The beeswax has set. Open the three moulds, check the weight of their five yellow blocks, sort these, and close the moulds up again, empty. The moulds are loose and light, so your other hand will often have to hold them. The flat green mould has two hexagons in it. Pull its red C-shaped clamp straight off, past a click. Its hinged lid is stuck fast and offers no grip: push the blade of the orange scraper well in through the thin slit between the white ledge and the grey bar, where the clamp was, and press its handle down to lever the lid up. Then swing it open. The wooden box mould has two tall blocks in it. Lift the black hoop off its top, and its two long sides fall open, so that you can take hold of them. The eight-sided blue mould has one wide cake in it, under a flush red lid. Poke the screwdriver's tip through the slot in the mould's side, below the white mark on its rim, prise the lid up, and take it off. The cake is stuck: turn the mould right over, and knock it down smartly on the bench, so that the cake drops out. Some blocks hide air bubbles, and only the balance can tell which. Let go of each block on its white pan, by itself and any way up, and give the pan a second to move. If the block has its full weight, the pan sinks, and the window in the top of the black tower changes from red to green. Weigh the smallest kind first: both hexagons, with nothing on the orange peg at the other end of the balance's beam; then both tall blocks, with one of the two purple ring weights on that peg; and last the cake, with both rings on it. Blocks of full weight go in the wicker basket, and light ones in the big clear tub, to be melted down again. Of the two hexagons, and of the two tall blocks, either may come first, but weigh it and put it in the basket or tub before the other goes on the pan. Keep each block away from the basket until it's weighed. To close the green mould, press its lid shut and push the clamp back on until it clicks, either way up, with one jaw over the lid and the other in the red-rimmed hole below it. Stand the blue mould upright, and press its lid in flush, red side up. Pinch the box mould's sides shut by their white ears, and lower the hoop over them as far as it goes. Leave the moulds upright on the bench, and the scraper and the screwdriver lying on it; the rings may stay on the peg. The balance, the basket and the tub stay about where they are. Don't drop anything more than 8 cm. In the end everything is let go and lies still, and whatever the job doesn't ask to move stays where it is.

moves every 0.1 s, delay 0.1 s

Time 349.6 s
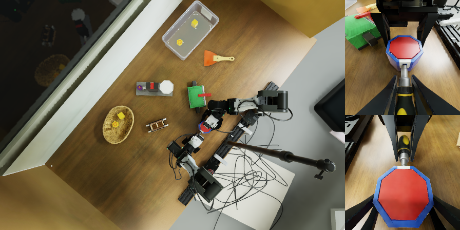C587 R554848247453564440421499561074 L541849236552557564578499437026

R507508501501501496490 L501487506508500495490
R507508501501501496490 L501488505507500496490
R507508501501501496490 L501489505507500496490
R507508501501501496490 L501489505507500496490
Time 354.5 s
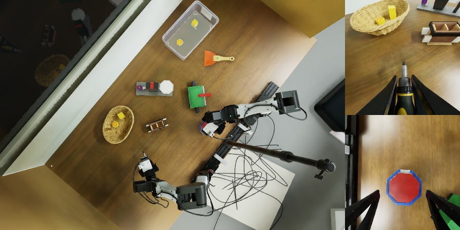C587 R556837245471589467422497562084 L464844201469565570592501539026

R477474496502501507500 L494531479489489493490
R478474497501501507500 L496529480489489493490
R479475496500501507500 L498529480489490493490
R479476495499501508500 L499527480489490494490
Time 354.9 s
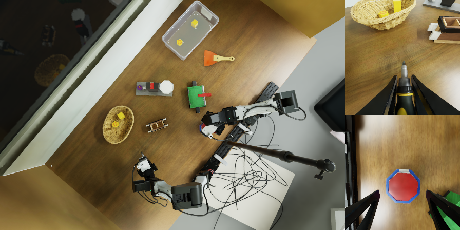C587 R555836245473592472422496563084 L461848201468566568590500543026

R480480494501501504500 L501524481489491494490
R482483494503501501500 L502522481489492494490
R480484494504501500500 L503522481489492494490
R479482495502501504500 L503522481489492494490
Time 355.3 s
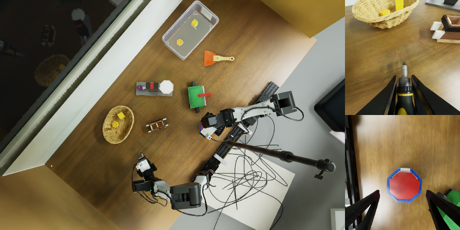C587 R556836245478595476422498563084 L461849200467566568590500544026

R477480495499501508500 L503522482489492494490
R479479495497500509500 L502519484490493495490
R480479495497500508500 L500514486491494496490
R480478494497500508500 L498509489493496498490
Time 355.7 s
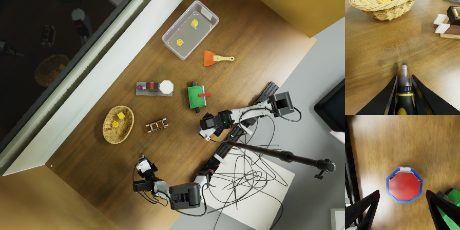C587 R556837245482596480422498563084 L462852198467570564588498547026

R480478494496500509500 L498507492494497499490
R484483495497500507500 L499505495496499499490
R490489497498500505500 L500502497
R493490498498500504500
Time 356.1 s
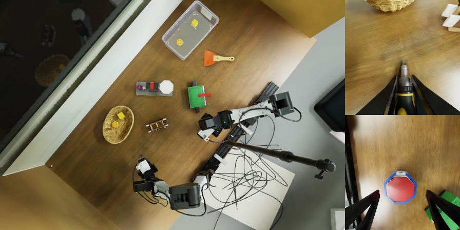C587 R552834244478595479423496563084 L462854196466573559586499550026

R496493499498500503500
R497494500
R498496499
R500498499
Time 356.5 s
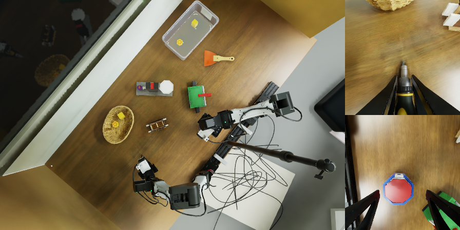C587 R551833243476595479423494563084 L462854196466574559586499550026

L498499500
L498499500
hold
hold
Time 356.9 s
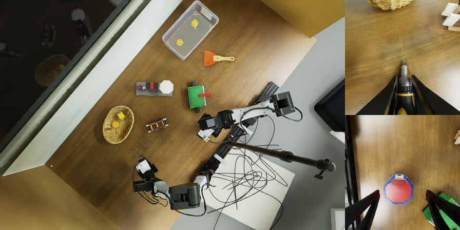C587 R551832243475594478423494563084 L462854196467574559586499550026

hold
R502509499501503497500 L498499500500500501529
R504517497501505495500 L498499500500500501529
R506524498502505492500 L498484500500500502523
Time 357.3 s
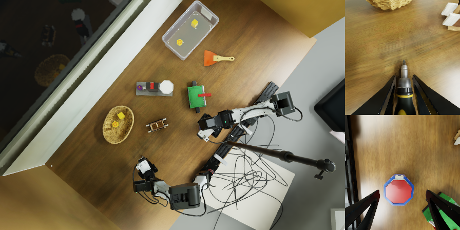C587 R550832243474594477423494564084 L462854196467574559587499550042

R509531501504504489500 L498470500
R511530501504502489500 L496464500500500505500
R509522501504501492500 L493459498500500508500
R508515501503501495500 L497465497500500506500
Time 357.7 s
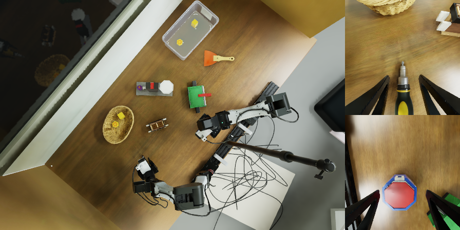C587 R551837243479595478425499567084 L463848196468574559587498550054

R507513501503500496500 L500469497500500504500
R507513501503500496500 L498472497500501505500
R507513501503500496500 L497478498500501505500
R507513501503500496500 L497481498501501504500
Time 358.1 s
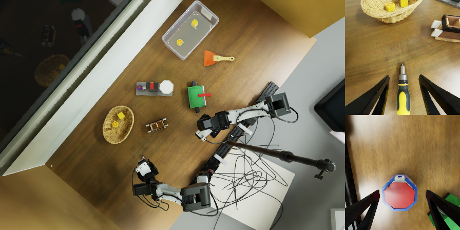C587 R551837242479595478426499567084 L463841194467574558586499550054

R507511501503500496500 L499483498
R506509501502500497500 L498481498501500503500
R505506502 L498480499501500503500
R504504502 L498480499501500503500
